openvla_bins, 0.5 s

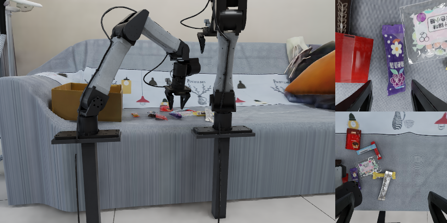R 202 -276 1069, -5 79 61, 99 -5 15, 98. L 38 -22 1064, -8 93 36, 94 -4 33, 50. Camera 226, 0 -98 -18

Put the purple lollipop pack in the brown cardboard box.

128 128 128 128 128 128 255 128 128 128 128 128 128 126
